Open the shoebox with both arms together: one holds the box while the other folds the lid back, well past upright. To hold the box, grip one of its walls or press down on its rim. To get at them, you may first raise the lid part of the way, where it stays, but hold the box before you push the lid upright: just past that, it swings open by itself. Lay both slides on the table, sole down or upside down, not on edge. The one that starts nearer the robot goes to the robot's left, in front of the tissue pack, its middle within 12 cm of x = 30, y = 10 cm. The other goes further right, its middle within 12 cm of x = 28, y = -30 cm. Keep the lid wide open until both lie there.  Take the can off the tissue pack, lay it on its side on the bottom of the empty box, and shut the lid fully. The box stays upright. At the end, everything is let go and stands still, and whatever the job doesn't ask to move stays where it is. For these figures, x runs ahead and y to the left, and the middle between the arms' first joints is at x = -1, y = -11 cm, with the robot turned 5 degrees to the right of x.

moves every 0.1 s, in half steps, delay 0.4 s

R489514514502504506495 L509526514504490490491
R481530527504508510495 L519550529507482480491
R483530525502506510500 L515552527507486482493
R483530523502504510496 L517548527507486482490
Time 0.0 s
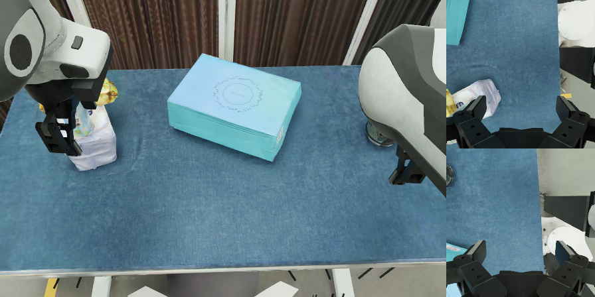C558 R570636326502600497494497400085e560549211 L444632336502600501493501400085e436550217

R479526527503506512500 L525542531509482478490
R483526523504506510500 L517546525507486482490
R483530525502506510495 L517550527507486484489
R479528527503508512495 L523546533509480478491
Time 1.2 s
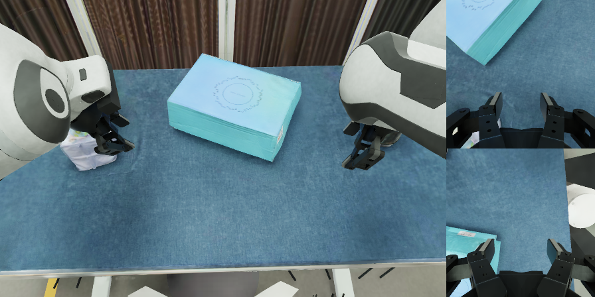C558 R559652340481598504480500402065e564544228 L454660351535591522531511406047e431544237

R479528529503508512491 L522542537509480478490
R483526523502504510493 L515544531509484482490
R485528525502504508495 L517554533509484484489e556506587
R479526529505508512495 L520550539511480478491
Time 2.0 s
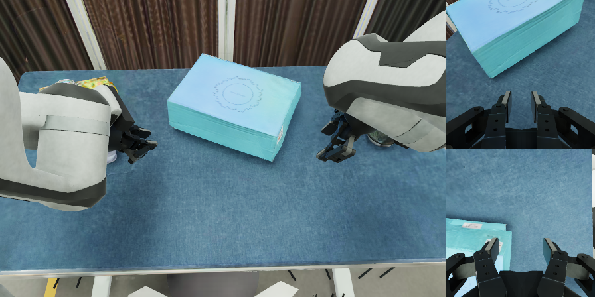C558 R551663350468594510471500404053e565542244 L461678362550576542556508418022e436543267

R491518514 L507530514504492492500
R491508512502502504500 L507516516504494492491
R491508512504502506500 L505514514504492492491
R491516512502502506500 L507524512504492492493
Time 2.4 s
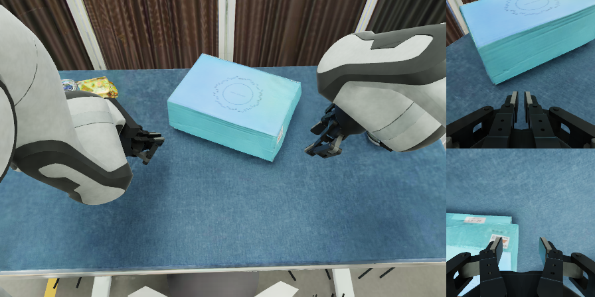C558 R548669355462591514466500406046e565542252 L464687368553567551566505425009e444546280

R495514512 L507522512502494494500
R495508512502502502500 L505512512502496496500
R494506508 L502512510502496496500
R494510506502502502500 L504514508502494494499
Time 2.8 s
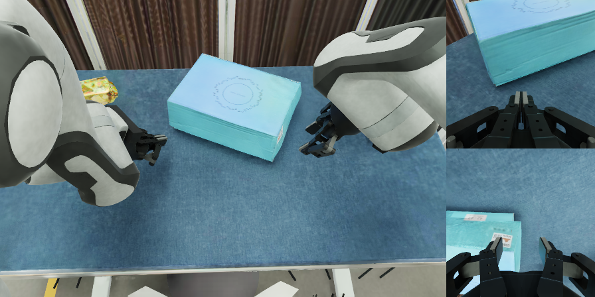C558 R546671357459590515465500406046e564543256 L465692370554562556570503429001e448550286

R494510508500502504500 L506516508502496494499
R496506510 L506512508502496496499
R498504506 L502506506
hold
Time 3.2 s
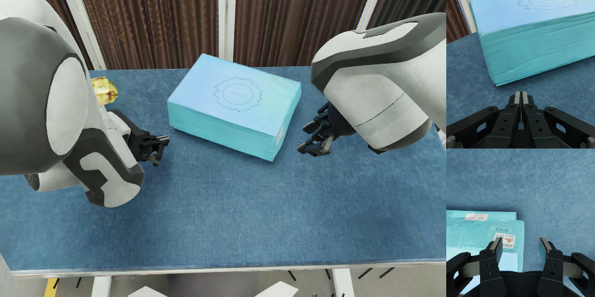C558 R545673359458589517463500407046e563543259 L466694372555559559573501432001e451552291

hold
hold
L511520515
L521538527
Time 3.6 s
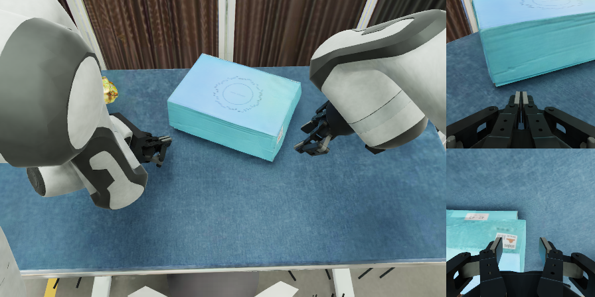C558 R544674360456588517463500407046e563543261 L467696373555557561575500433001e453554294

L526548535
L525542533
L523518531
L525510527
L519504519
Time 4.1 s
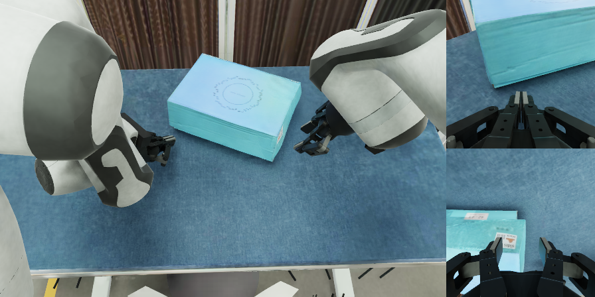C558 R544674360456588517463500407046e563543261 L470701376555557561574500433001e455557297

L511504513
L502492502
L498482498
L498462492
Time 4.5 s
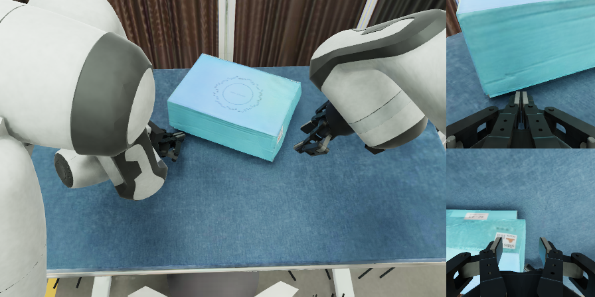C558 R544674360456588517463500407046e563543261 L474705382555557561574500433001e460562302

L498452490
L500440492
L500436494
L500428500500506500499
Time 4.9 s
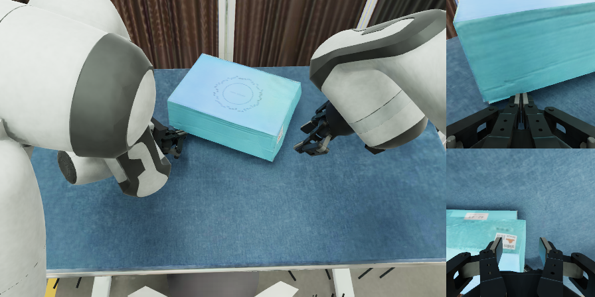C558 R544674360456588517463499407046e563543261 L475703383555557561575500433001e459561301

L496424504500512500499
L491424512498522500499
L487426515498530500499
L485430523498536500499
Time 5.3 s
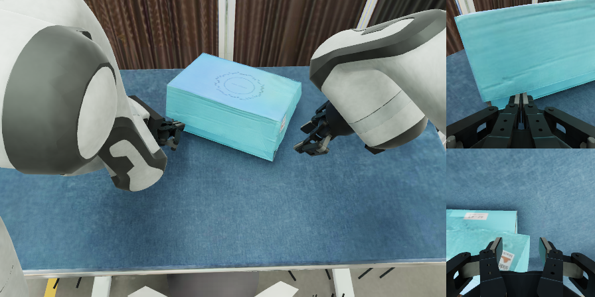C558 R544674360456588517463499407046e563543261 L475691382555557561574500433001e454554292

L487436527498538500499
L491442532498538500499
L492444536498538500499
L496456544496538500499
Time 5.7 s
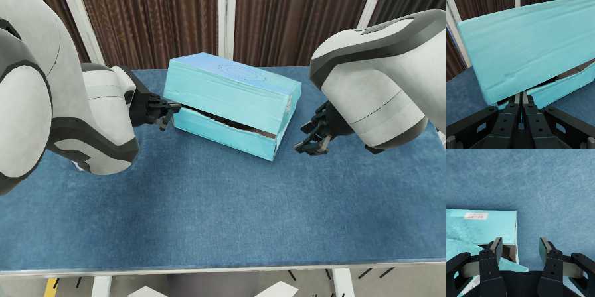C558 R544674360456588517463500407046e563543261 L473675385565557550561501421001e446548284

L500464554496538500499
L502478546498528500499
L503488530498518500499
L501492514500512500499
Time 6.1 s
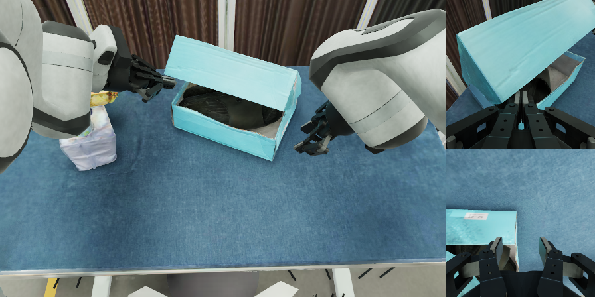C558 R544674360456588517463500407046e563543261 L472662392576557530536501407001e444549285

L501492512500510500499
L499494516498508500499
L501496512498508500499
L501494514500508500499
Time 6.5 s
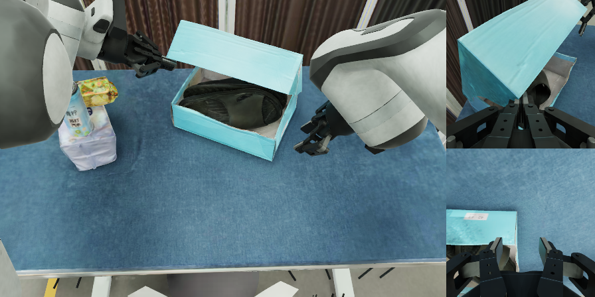C558 R544674360456588517463500407046e563543261 L472657400581557515518500402001e446554294

L501492514500508500499
L500496508
hold
hold
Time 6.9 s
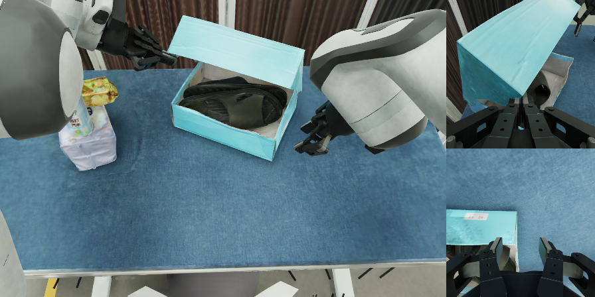C558 R544674360456588517463500407046e563543261 L472656402581557510512500401001e446556298

hold
hold
hold
hold
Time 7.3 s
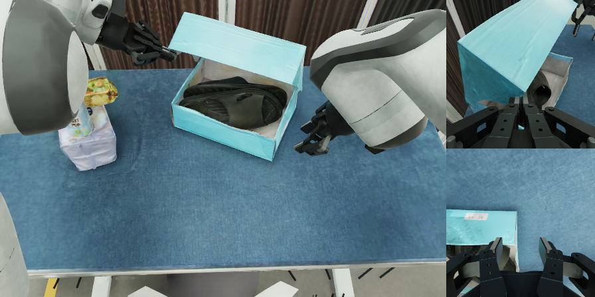C558 R544674360456588517463500407046e562544262 L472655404582557508509500400001e446557300

R475508513
R451518528
R438524535500502498500
R444526534
R449524530
R463518522
R473526515
R479530511502502500500
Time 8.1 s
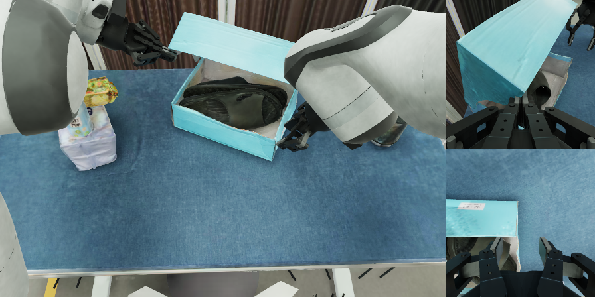C558 R534678365457589517463499407046e559545269 L472655404582557508509500400001e446557300

R477540511
R475544511
R488524507500502500460
R498502506500502502460
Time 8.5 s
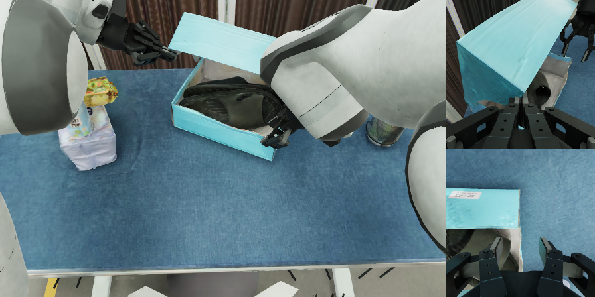C558 R527683369457588517462499407046e555548276 L472655404582557508509500400001e446557299

R502492502500500500460
R500496498500500500466
R500500498500500500476
R500500498500500500485
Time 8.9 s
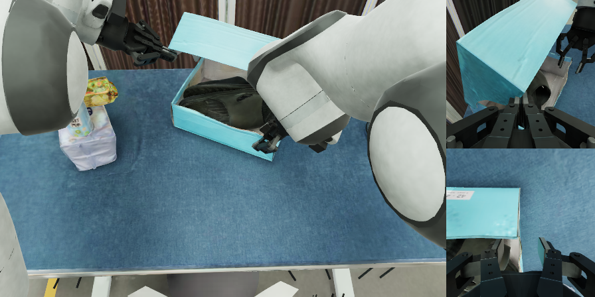C558 R523690371457588518461500408038e553552282 L472655404582557508509500400001e446557299

R500500500500500500495 L509484522
L518466547500502500499
L516470543
L514478541
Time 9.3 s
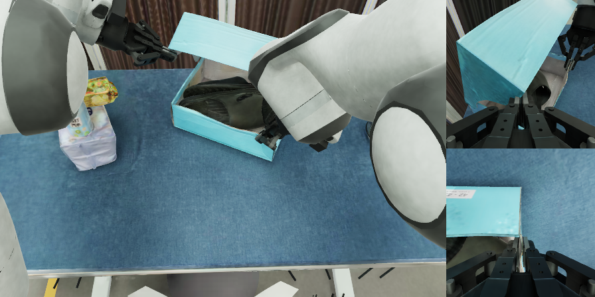C558 R523689371457588518461500408004e553551282 L472655404582557508509500400001e447557300

L514476543
L514474539
L518478543
L518482547
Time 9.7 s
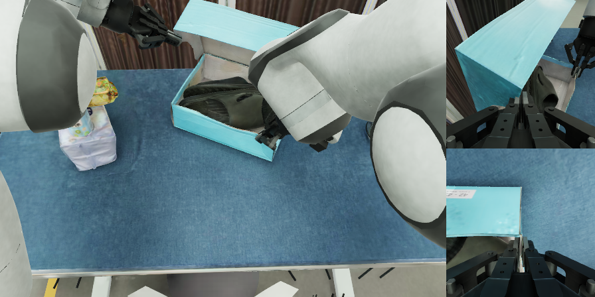C558 R523689371457588518461500408003e553551282 L475650411582557507508500400001e447559302

L516480543
L520484543498502502499
L522488547
L536498536500502510499
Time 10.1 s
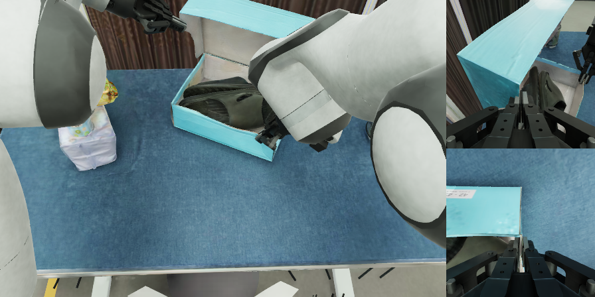C558 R523689371457588518461500408003e553551282 L478645419582557507509500400001e448562305

L544516508499502518499
L543534470499502524499
L538536456499502524499
L532538449499500524499
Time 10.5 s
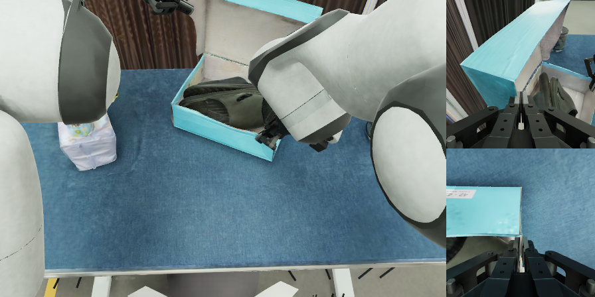C558 R523689371457588518461500408003e553551282 L483641428581559506508500400001e450566310

L532538451499500526499
L536538452499500526499
L536540452499500526499
L517524473499500514499
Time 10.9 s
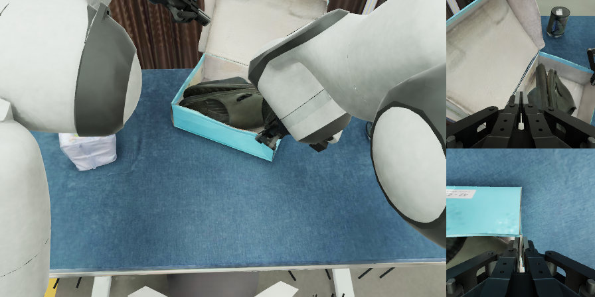C558 R523689371457588518461500408003e553551282 L492647422570571504506500400001e456565306

L517522473499500514499e505490484
L520528465499502520499
L536536452499502524499
L529524469499500516499
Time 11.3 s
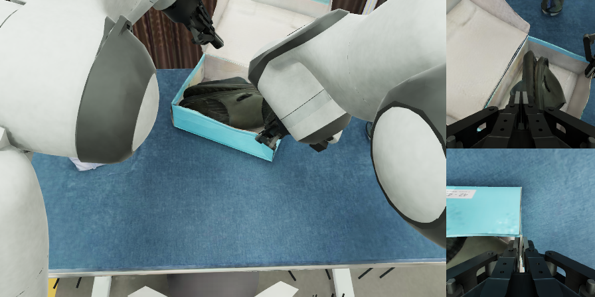C558 R523689371457588518461500408003e553551282 L499655413556583503506500400001e461560299

L509518482499500512499
L503516482499500512499
L517518475499500512499
L519516481500500510499
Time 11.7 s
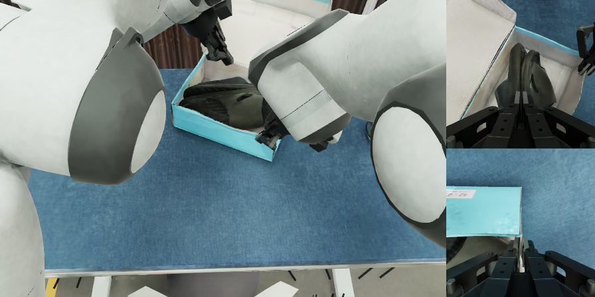C558 R523689371457588518461500408003e553551282 L505661405545589502504500400001e464558295

L507510488500500508499
L500508492500500508499
L506510490500500506499
L511508488500500506499
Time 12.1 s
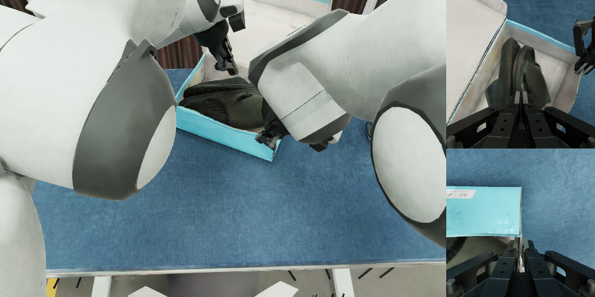C558 R523689371457588518461500408003e553551282 L508665401538593502504500400001e466558293

L504508492
L504508492500500506499
L502506494
hold
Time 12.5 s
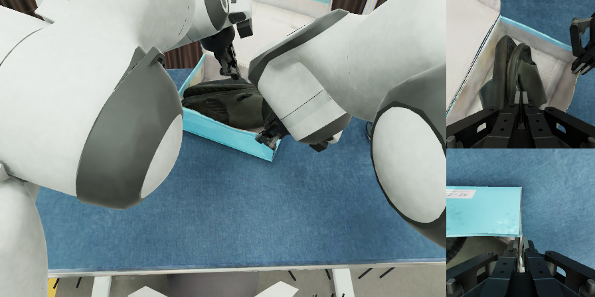C558 R523689371457588518461500408003e553551282 L509666399533594501504500400001e468558292

hold
hold
hold
hold
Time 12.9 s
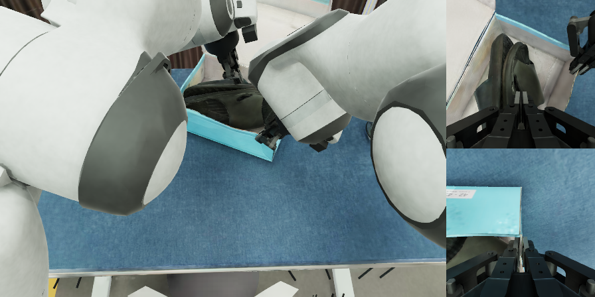C558 R523689371457588518461500408003e553551282 L510667397531595501503500400001e469558291

L500530500
L498558498
L498568500
L500554500502502498499
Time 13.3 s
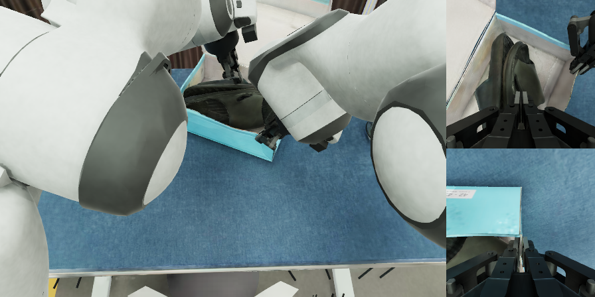C558 R523689371457588518461500408003e553551282 L510667397531595501504500400001e469558291

L502528502
L500520502
L500512492
L503502482
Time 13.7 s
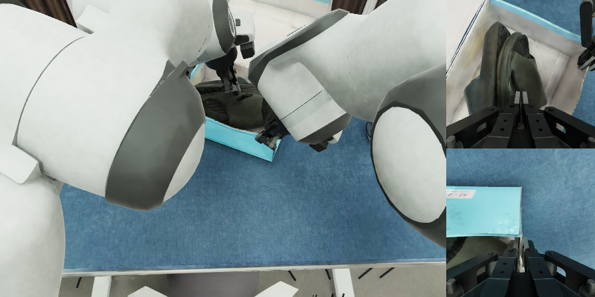C558 R523689371457588518461500408003e553551282 L509678397530595501503500400001e472561294

L501498474
L501498472
L501500476
L501500476
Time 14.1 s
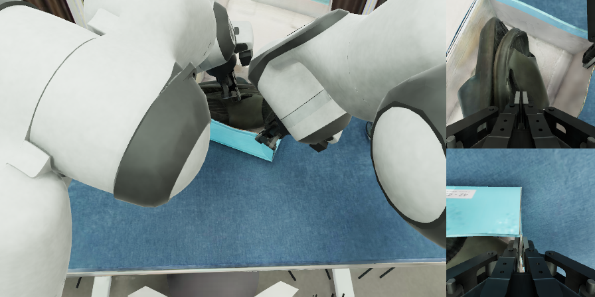C558 R523689371457588518461500408003e553551282 L509682396531595501503500400001e473563295

L501498486
L498498494
R500498500500500500526 L496476502
R500498500500500500526 L492456504498500502499
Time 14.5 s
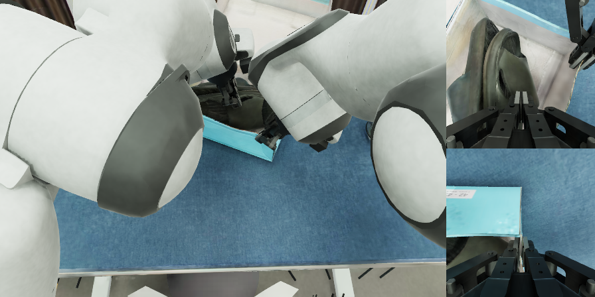C558 R523689371457588518461500408003e553551282 L510682391531595501503500400001e471560292

R508482496500500500535 L465462510494504504514
R519470487500500500526 L441486519492506508511
R515472487500498500517 L453506516496504506511
R521468487498498500508 L461506516496504504519
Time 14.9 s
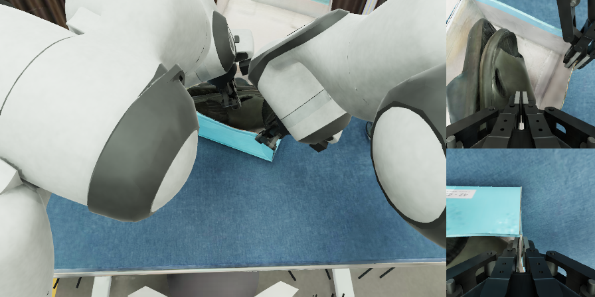C558 R523689371457588518461500408009e553551281 L509680390531595501503501400001e470559291

R531466489 L457502516494506504513
R533462489 L443504519492506506511
R542462492 L447502522494506506515
R552472494 L455504518494506506513e487510523
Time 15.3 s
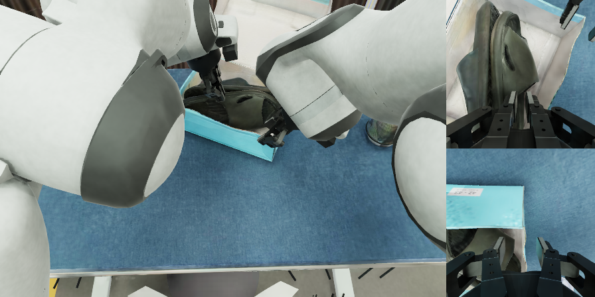C558 R526684371456588519461500408040e555549277 L500677393527596497500497400013e468559293

R558472499 L451506518494504506510e487512527
R558466499 L467502513
R554470498 L496498504
R554474498 L512500499
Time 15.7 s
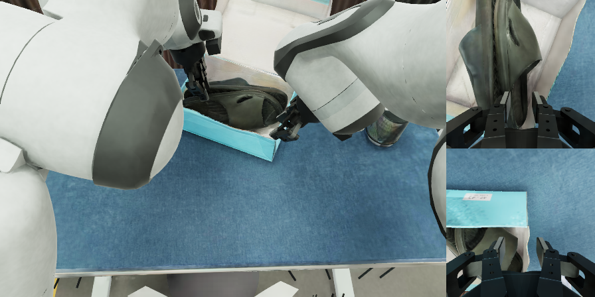C558 R534677370457588518462500408040e558546271 L489677396523597492496492400032e467560296

R534482498
R524486497 L496500502
R522488497
R530486495
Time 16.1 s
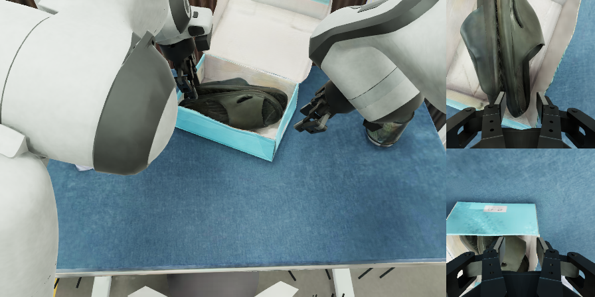C558 R546670371457588518461500408040e562545268 L484678398521597489495490401038e465562299

R524486495
R514490497
R510494496
R512494495
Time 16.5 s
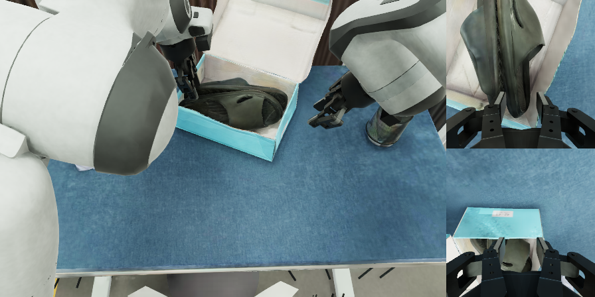C558 R553667372457588518461500408040e564545266 L484678398521597489495490401038e465562299

R512494495
R512492497
R512494497
R506496494
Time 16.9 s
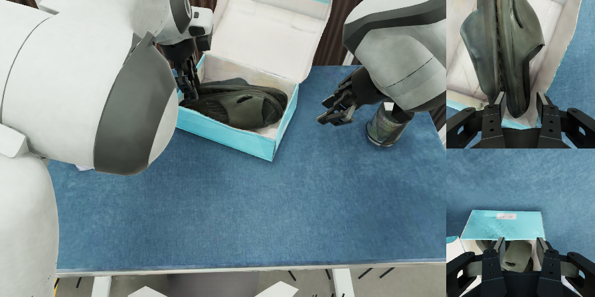C558 R556666372457588518461500408040e565544265 L484678398521597489495490401038e465562299

R500498494
R496500494
R498500494
R498500494
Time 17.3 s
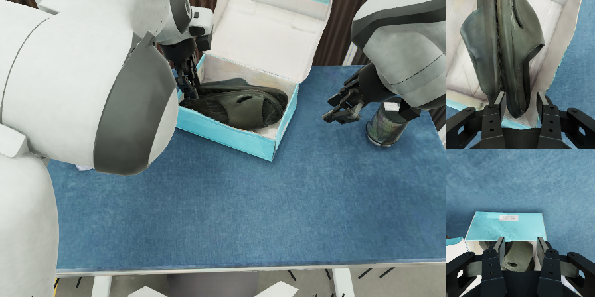C558 R559664373457588518461500408040e565544265 L484678398521597489495490401038e465562299

R498500494
R498500496
hold
hold
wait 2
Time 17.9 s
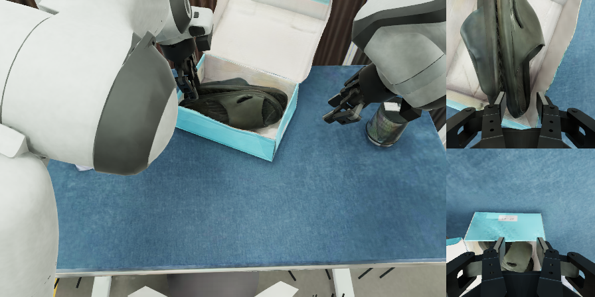C558 R559664372457588518462500408040e565544265 L484678398521597489495490401038e465562299

L530498497504498496485
L560496493508494492485
L554498492508496494488
L548500492506496494482
L548498496508494492485
L548498494506496492488
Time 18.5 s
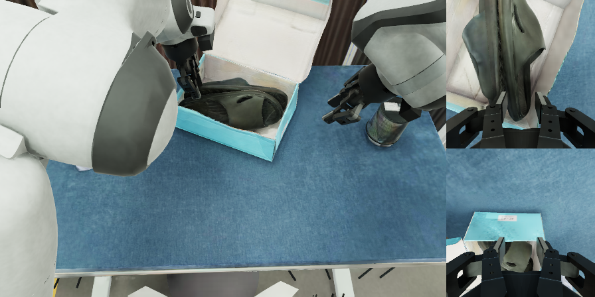C558 R559664372457588517462499408040e565544264 L488677398523597491496492400031e465561298

L542504492504496496489
L532506497504496496492
L534506500504498496494
L524508495
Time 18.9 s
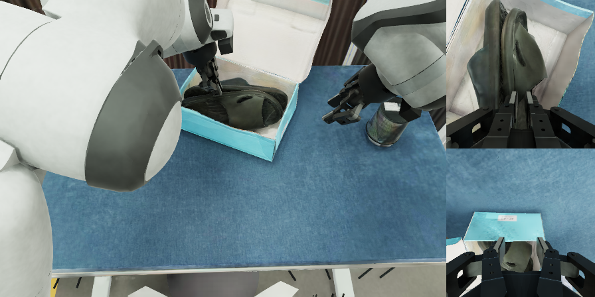C558 R559664372457588517462499408040e565544264 L499677397528596497499497400009e467560295

L514510501
L510512502
L516514501
L514512501
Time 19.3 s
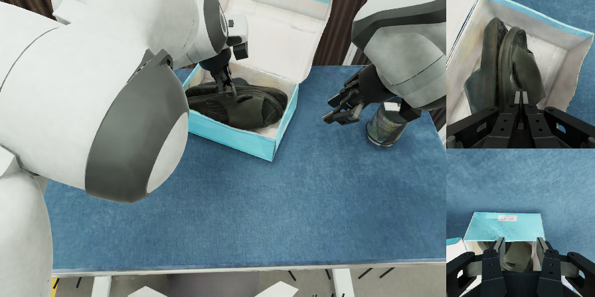C558 R559664372457588517462499408040e565544264 L507677395531595500501500400001e469560294

L508506502
L504508502
L502514502
L502518502
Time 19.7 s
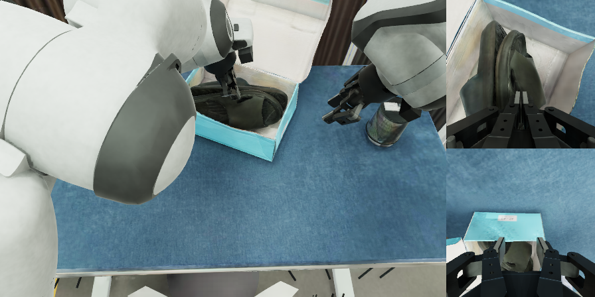C558 R559664372457588517462499408040e565544264 L509679395531595500501500400001e470561295

L502512504
L500504504
hold
hold
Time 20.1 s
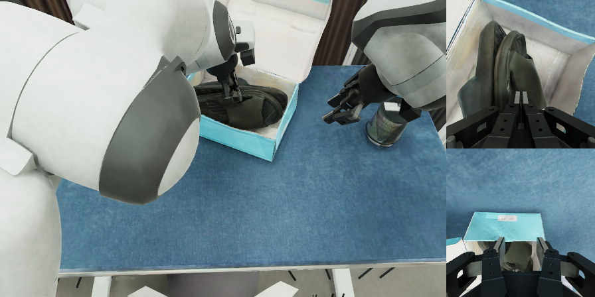C558 R559664372457588517462499408040e565544264 L510681395531595500501499400001e471562295

hold
hold
L502506500
L500508500
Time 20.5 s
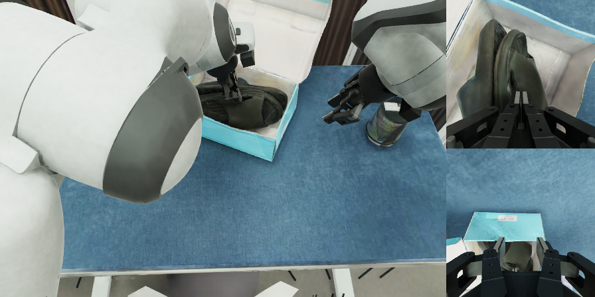C558 R559664372457588517462499408040e565544264 L510682395531595500501500400001e471562296

L500506500
L500504502
hold
hold
hold
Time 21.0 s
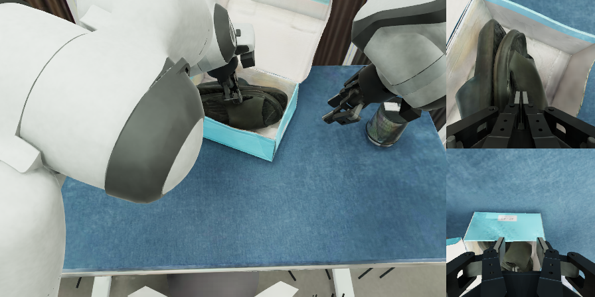C558 R559664372457588517462499408040e565544264 L510683395531595500501500400001e471562296

hold
L498504494
L498504490
L499504478
L499502468
L500502464
L500504466
L499502482
L498502492
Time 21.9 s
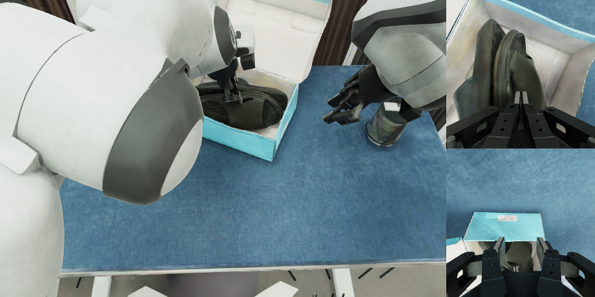C558 R559664372457588517462499408040e565544264 L510683394531595500501500400001e471562295

L494480498
L490458500
L466458508496502504514
L443476515494504506511
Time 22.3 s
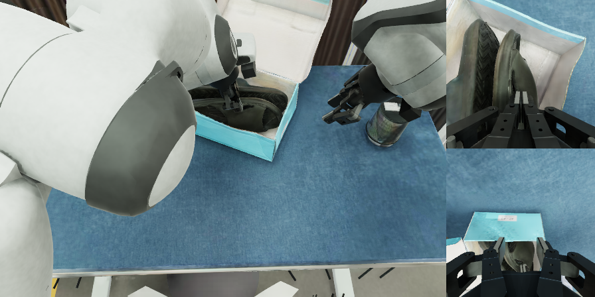C558 R559664372457588517462499408040e565544264 L511683389531595500501500400001e470559292

L455498514494502506509
L461502516494504506513
L461498516494506506512
L445500522494504506513
